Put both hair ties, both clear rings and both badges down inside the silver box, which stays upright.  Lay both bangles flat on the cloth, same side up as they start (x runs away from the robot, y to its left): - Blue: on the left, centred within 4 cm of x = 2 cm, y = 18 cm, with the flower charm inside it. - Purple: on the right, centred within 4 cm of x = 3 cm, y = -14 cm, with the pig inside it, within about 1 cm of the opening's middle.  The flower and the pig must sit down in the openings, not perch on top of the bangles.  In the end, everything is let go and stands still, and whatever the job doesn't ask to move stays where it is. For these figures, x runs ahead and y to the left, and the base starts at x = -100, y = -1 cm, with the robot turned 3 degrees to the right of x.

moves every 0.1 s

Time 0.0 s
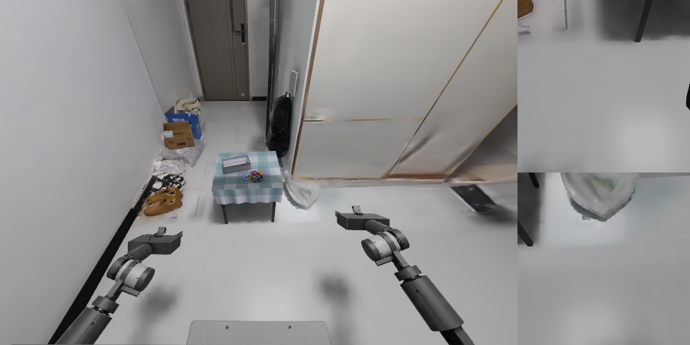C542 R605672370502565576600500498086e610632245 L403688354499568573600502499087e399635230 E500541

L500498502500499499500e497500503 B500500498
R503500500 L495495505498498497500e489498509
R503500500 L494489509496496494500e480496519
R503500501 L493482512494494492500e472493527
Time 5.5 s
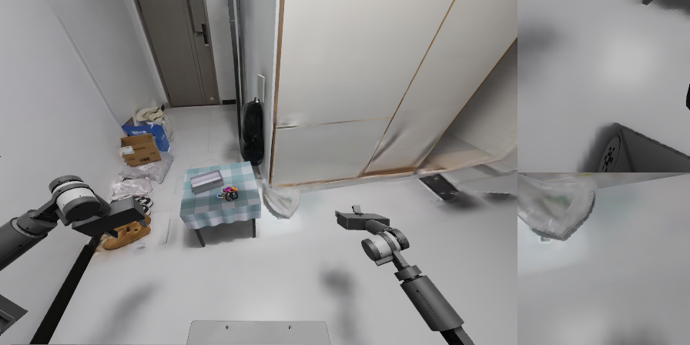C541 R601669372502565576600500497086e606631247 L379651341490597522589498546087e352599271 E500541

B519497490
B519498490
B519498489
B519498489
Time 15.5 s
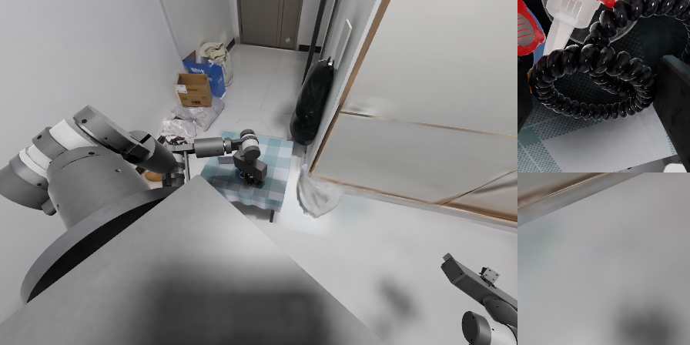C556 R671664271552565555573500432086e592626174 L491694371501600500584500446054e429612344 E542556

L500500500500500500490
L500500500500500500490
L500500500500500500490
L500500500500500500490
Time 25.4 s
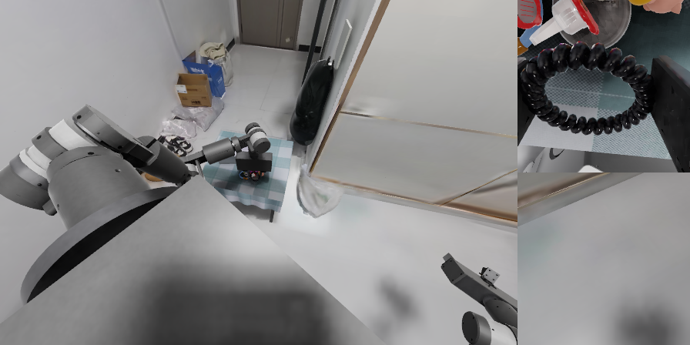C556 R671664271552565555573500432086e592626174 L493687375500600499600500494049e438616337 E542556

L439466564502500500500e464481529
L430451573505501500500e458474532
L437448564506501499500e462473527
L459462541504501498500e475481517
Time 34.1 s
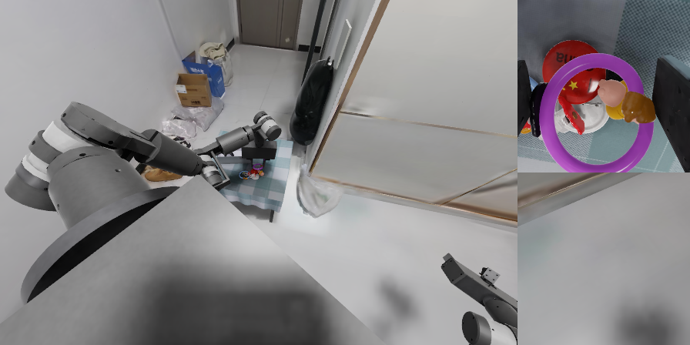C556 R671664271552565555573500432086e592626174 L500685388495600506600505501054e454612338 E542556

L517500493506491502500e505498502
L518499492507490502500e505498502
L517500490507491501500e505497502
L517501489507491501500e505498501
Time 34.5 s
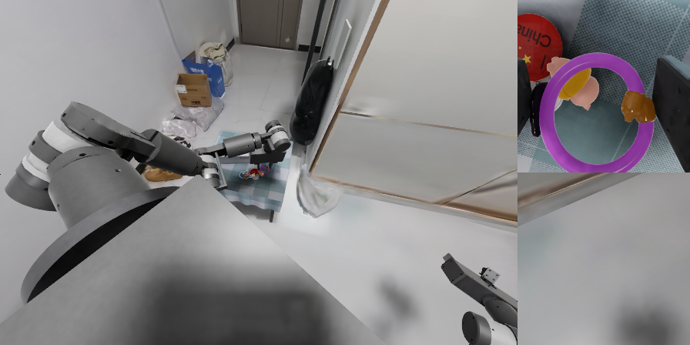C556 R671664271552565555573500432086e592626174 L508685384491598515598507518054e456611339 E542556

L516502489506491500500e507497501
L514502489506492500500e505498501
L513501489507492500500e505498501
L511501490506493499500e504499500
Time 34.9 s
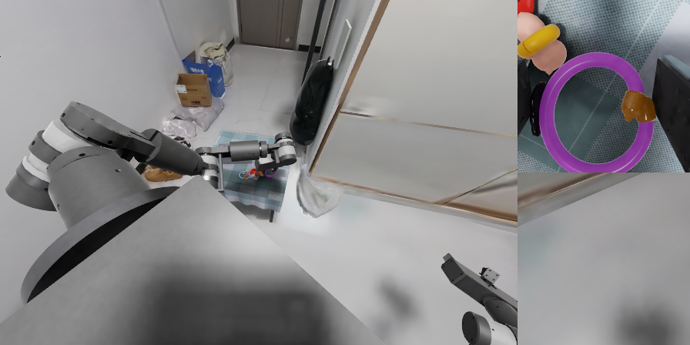C556 R671664271552565555573500432086e592626174 L514686380488597523595504531054e459609339 E542556

L509502491505494499500e503500500
L508502492504495499500e503499500
L505502494503497499500e501500500
L503501497e500500500
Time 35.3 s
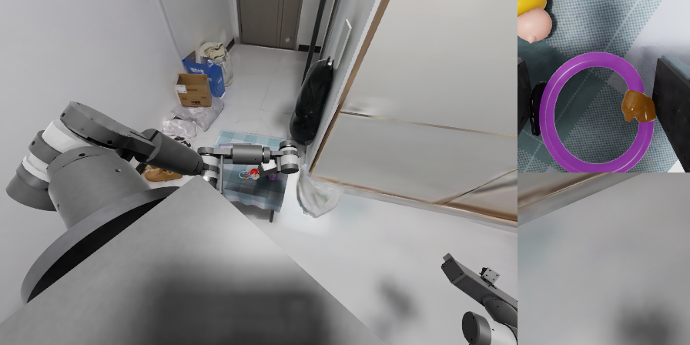C556 R671664271552565555573500432086e592626174 L517686377488595528593501538054e460609339 E542556

Le500500500
hold
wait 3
L499506499500500500490
L499511499
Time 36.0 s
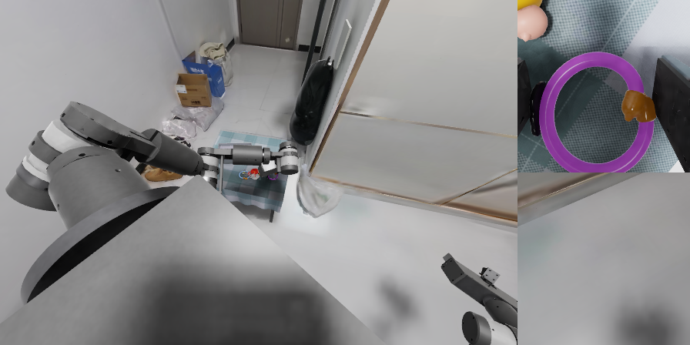C556 R671664271552565555573500432086e592626174 L517688377488595528593500538053e460609339 E542556

L500512500501500499504
L500511499501500499490
L499511499500500500493
L500509500500500500494
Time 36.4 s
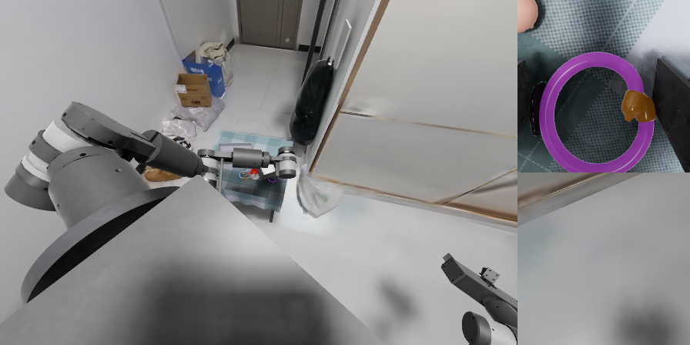C556 R671664271552565555573500432086e592626174 L517693376489595529593499538054e460610338 E542556

L500506500500500500493
L500504500
L500504500
L500502500500500500514
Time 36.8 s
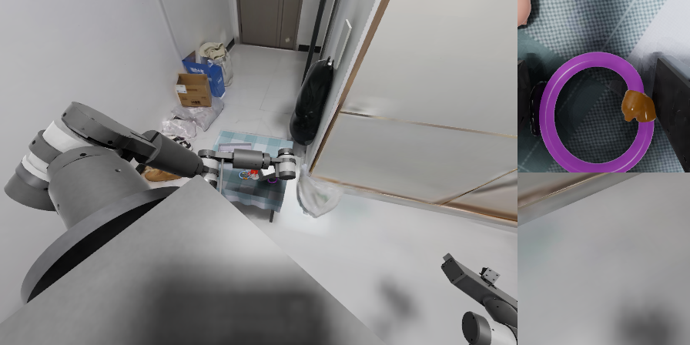C556 R671664271552565555573500432086e592626174 L517694376489595529593499538058e460610338 E542556

L500500500500500500513
L500494499
L500488499
L500489500
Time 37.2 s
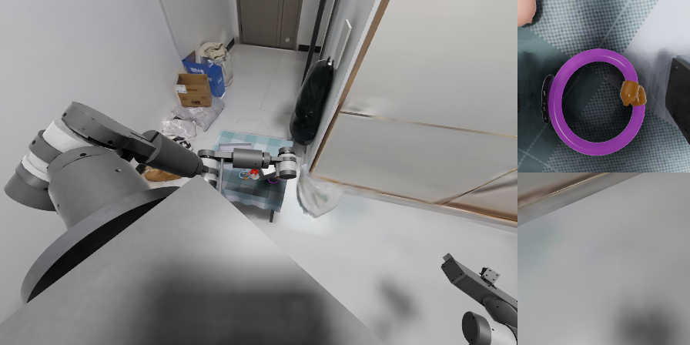C556 R671664271552565555573500432086e592626174 L517692376489595529593499538066e460610338 E542556

L499489501500500500472
L499487500500500500472
L500492500500500500491
hold
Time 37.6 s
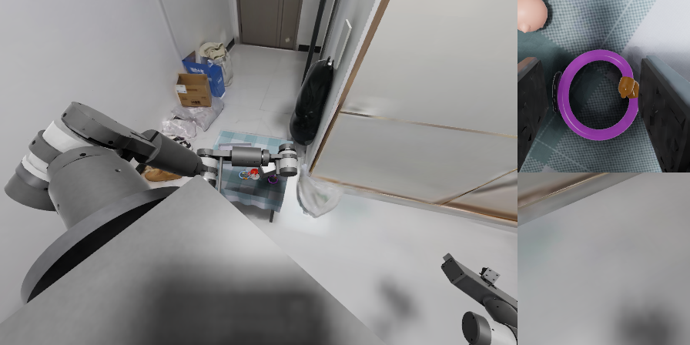C556 R671664271552565555573500432086e592626174 L517688376489595529593499537040e459610339 E542556

hold
hold
L496502501498496498500e496502500
L487506502494488493500e483506501
L478506506491480489500e469510502
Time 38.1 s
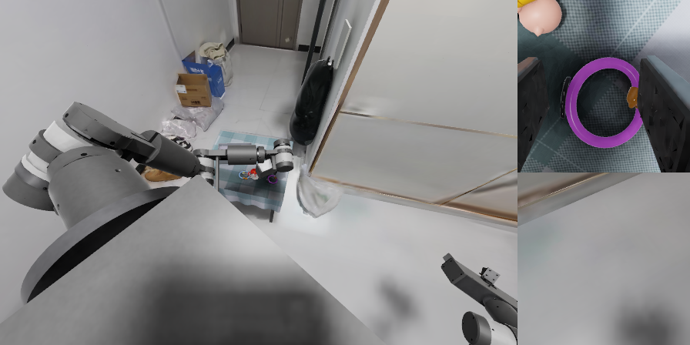C556 R671664271552565555573500432086e592626174 L513689377493597522587495549040e454612339 E542556

L473503512491477487500e463511502
L474498516494479487500e464509500
L481497513497486492500e476505500
L492499505499495497500e491502500
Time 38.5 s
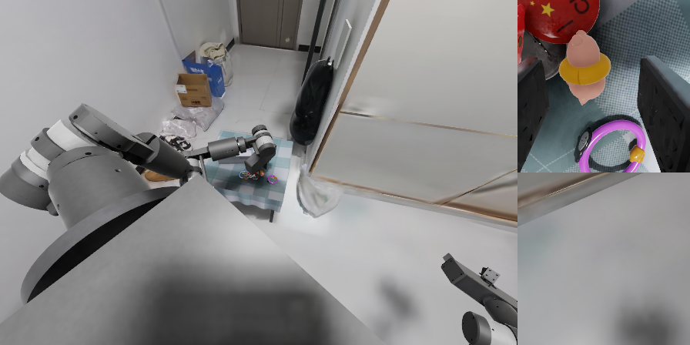C556 R671664271552565555573500432086e592626174 L504688382504599514570488570040e442615340 E542556

hold
hold
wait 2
L500503499492500502500
L499506498484499505500
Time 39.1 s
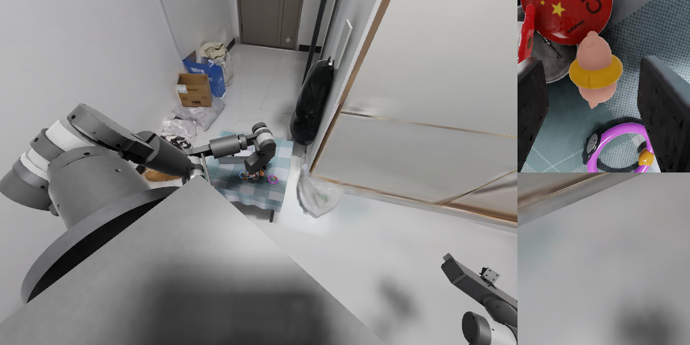C556 R671664271552565555573500432086e592626174 L503690382501600505570496571040e444613341 E542556

L501507501490499503500
L502509501
L500511500
L500509500
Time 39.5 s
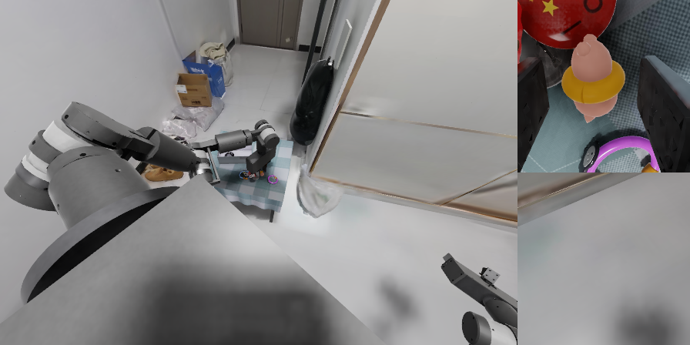C556 R671664271552565555573500432086e592626174 L504694382500600499570500572040e449610344 E542556

L500506500
L500504500
L500502500500500500495
L500501500500500500495
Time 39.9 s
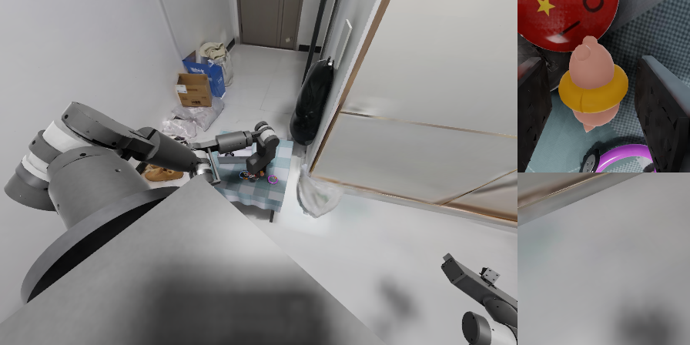C556 R671664271552565555573500432086e592626174 L504695382500600499569501572037e449610343 E542556

L500500500500500500490
L500500500500500500495
L500500500500500500490
L500500500500500500495
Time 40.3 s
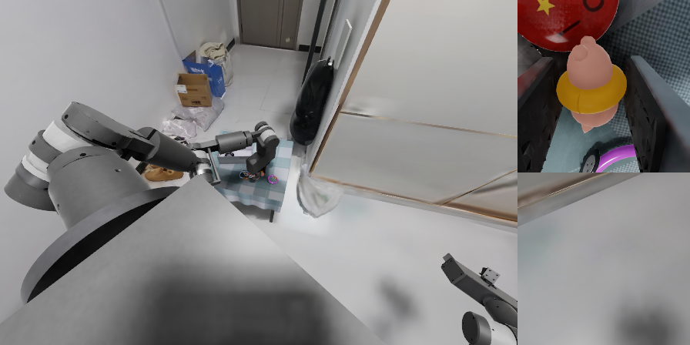C556 R671664271552565555573500432086e592626174 L504695382500600499569501572027e449610343 E542556

L500500500500500500490
L500500500500500500495
L500500500500500500490
L500500500500500500495
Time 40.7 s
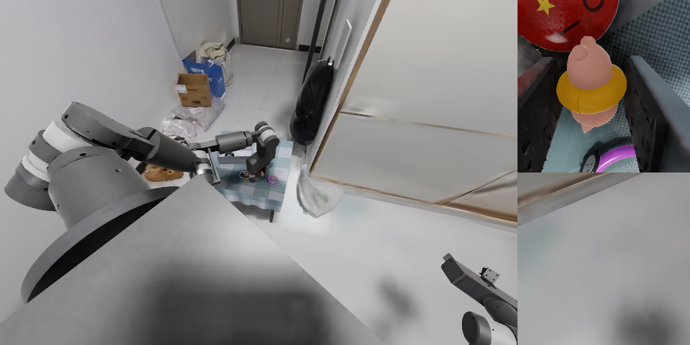C556 R671664271552565555573500432086e592626174 L504695382500600499569501572027e449610343 E542556

L500500500500500500495
L500494500500500500495
L500488500500500500505
L500487500
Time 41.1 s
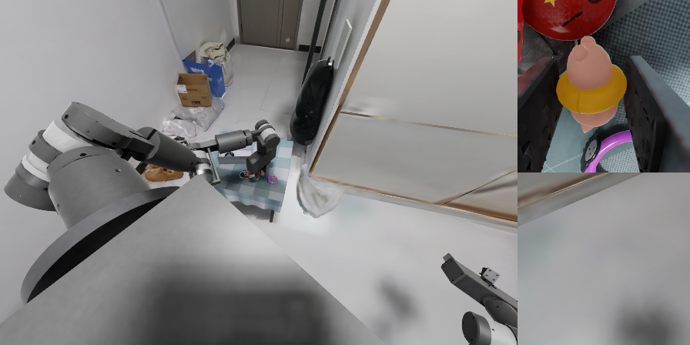C556 R671664271552565555573500432086e592626174 L504692381500600499570501571027e449610343 E542556

L500487500
L500486500
L500490500
L500496500
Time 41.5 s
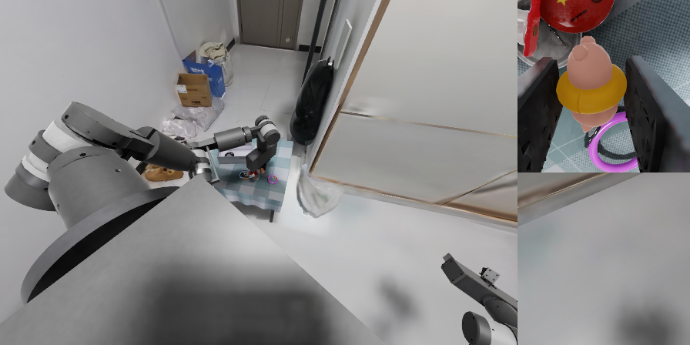C556 R671664271552565555573500432086e592626174 L504688381500600499570501571027e448610344 E542556

hold
hold
hold
L508502496503499500500e502503495
L528505484508498499500e510509485
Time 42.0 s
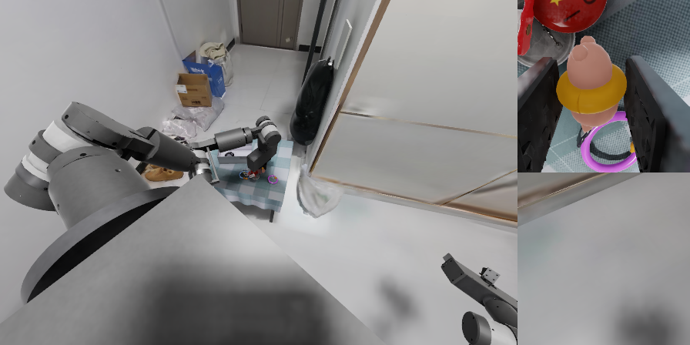C556 R671664271552565555573500432086e592626174 L507688380500600503568498573027e449610343 E542556

L544504474511497496500e516512478
L538501477509498496500e512510482
L516500489504500498500e505504492
L503500497
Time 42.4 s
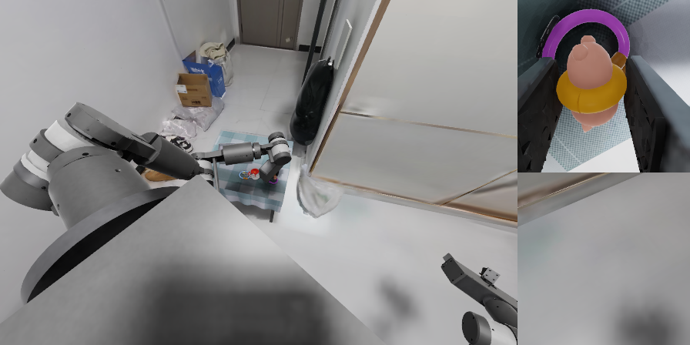C556 R671664271552565555573500432086e592626174 L520688373504599513567487574027e454613337 E542556

hold
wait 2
L498503500492500502500
L497505499484500505500
L500505500490499503500
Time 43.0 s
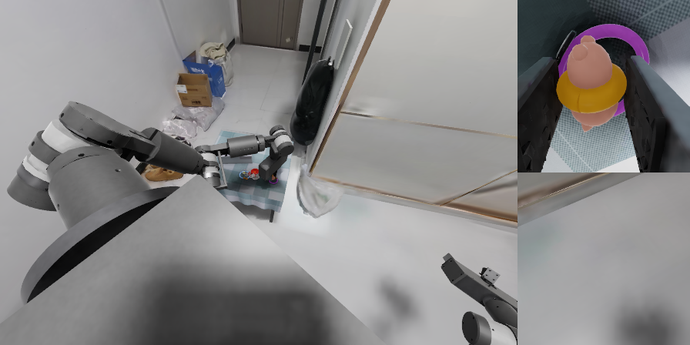C556 R671664271552565555573500432086e592626174 L518690373500600501567500574027e458609340 E542556

L503505500
L501507500
L500505500
L500504499
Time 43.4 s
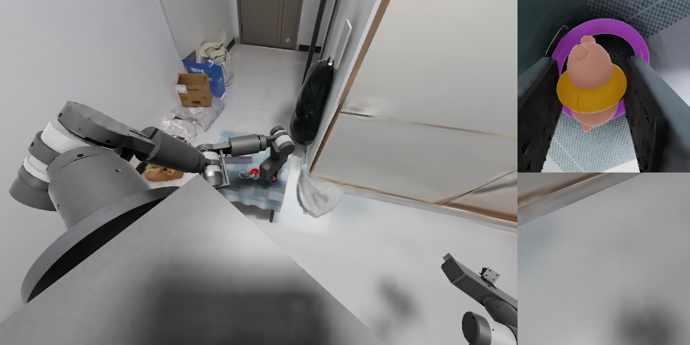C556 R671664271552565555573500432086e592626174 L518692373500600499566501575027e460608341 E542556

L500504499
L500502500500500500514
L500500500500501500512
L500499500
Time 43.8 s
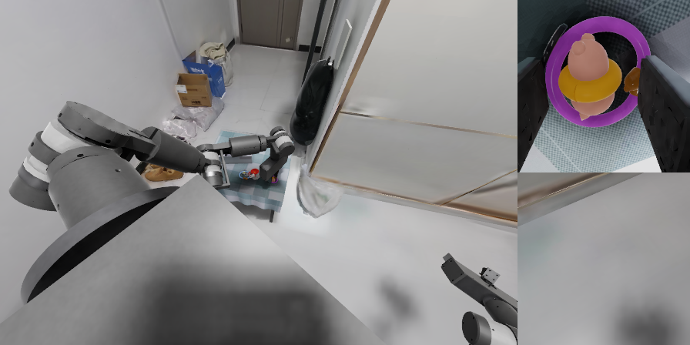C556 R671664271552565555573500432086e592626174 L518693373500600499567501575040e460608341 E542556

L500499500
L500493500
L501487500
L501486500
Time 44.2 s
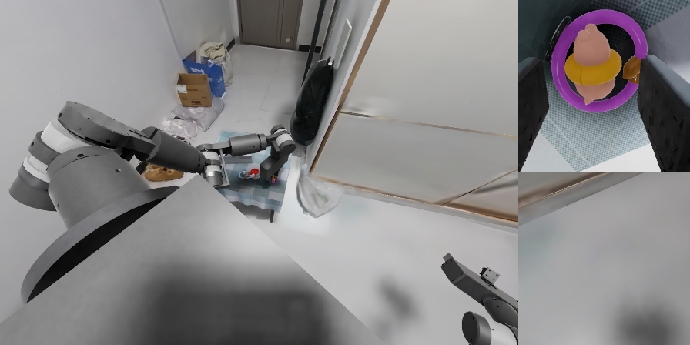C556 R671664271552565555573500432086e592626174 L519690372500600499567501574040e460608341 E542556

L499491500
L499496500
hold
hold
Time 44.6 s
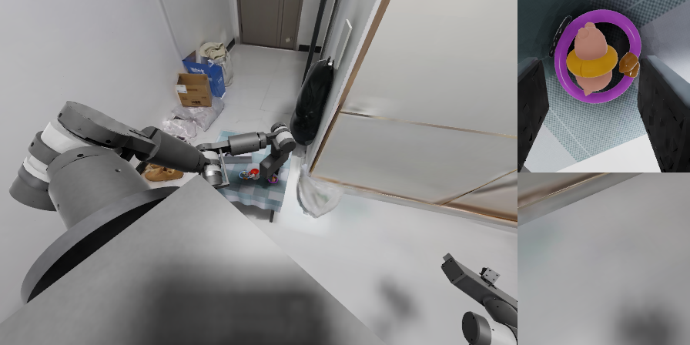C556 R671664271552565555573500432086e592626174 L519688373500600500567500574040e459608341 E542556

hold
L498500500500498499500e496504498
L492501501501493498500e489511492
L482502503502488497500e481519486
L471502507502483496500e473523480
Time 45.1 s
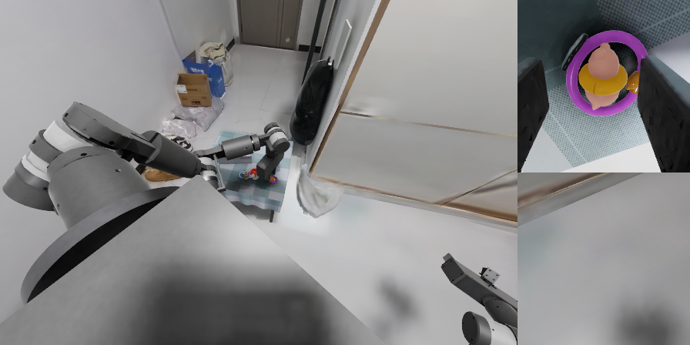C556 R671664271552565555573500432086e592626174 L514688374504600501556496583040e453613336 E542556

L458501512503479496500e468524476
L449499515505478498500e467522474
L445497516506478499500e469518475
L450496513505482500500e475513479
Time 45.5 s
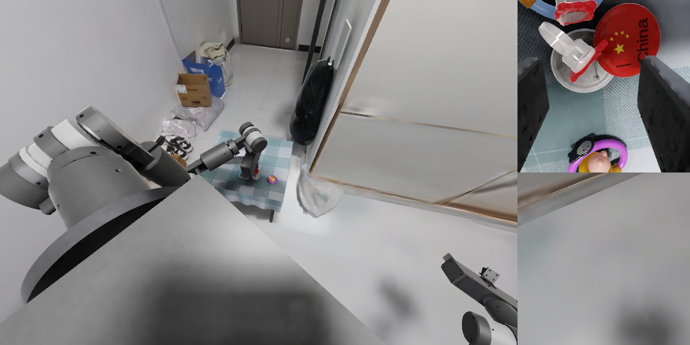C556 R671664271552565555573500432086e592626174 L493687380506599511526488596040e441622327 E542556

L467497507503489501500e485507487
L488499502501496500500e494502495
L498500501
hold
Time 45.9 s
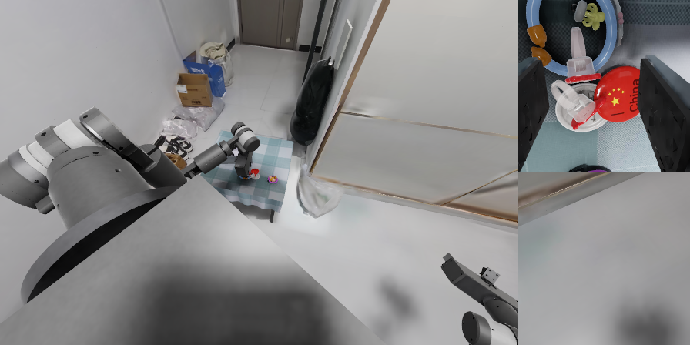C556 R671664271552565555573500432086e592626174 L487686382505599513519487597040e438623325 E542556

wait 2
L499503497493500503495
L497506494485500505495
L500507498491500503495
L501510501499500500495
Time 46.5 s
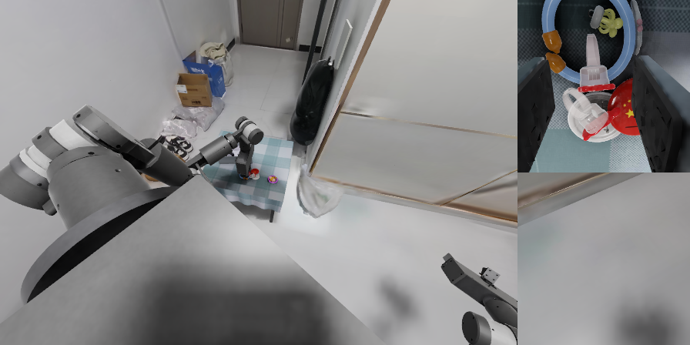C556 R671664271552565555573500432086e592626174 L486689381500600500520500598034e442620330 E542556

L500511500
L500510499
L500509500
L500505500
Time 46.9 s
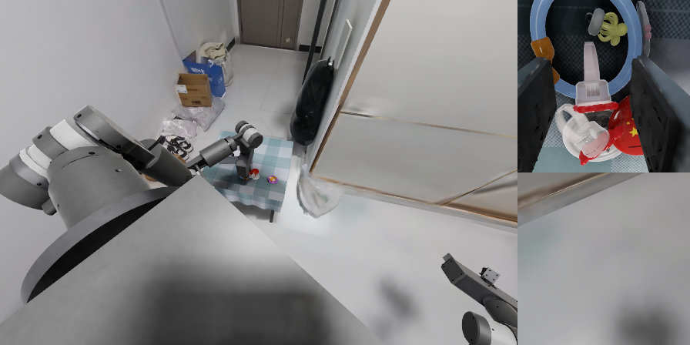C556 R671664271552565555573500432086e592626174 L486693381501600500519499598033e441620329 E542556

L500503500
L500504500
L500502500500500501495
L500500500500500501495
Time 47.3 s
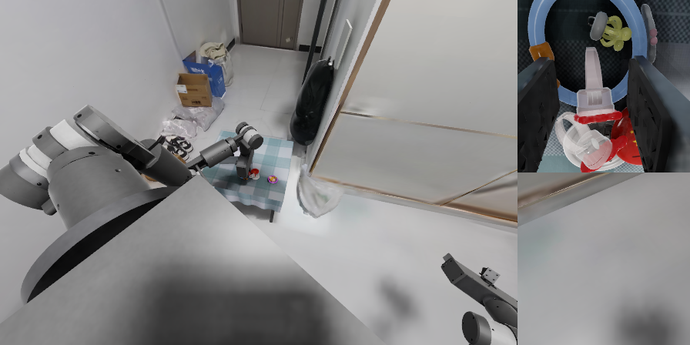C556 R671664271552565555573500432086e592626174 L486694380500600500520500598029e441620329 E542556

L500500500500500500490
L500500500500500500490
L500500500500500500490
L500500500500500500490
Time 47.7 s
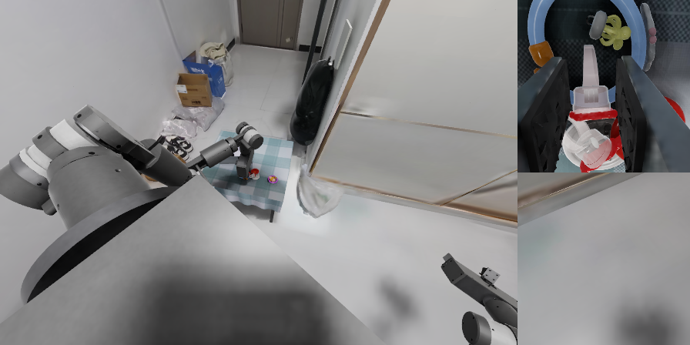C556 R671664271552565555573500432086e592626174 L486694380500600500520500598019e441620329 E542556

L500501500500500500491
L500500500500500500495
L500500500500500500495
L500494500500500500495
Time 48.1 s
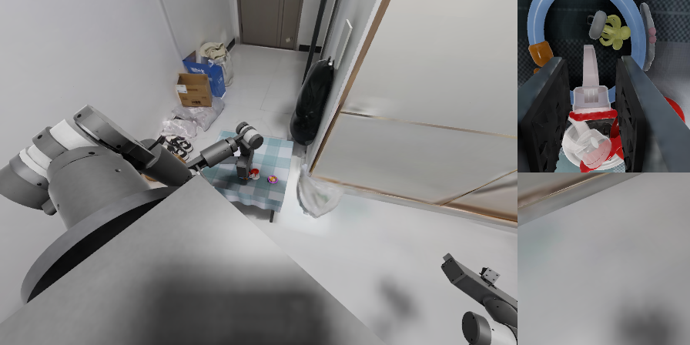C556 R671664271552565555573500432086e592626174 L485694380500600500520500598019e441620329 E542556

L500488500500500500505
L500487500
L500487500
L500488500
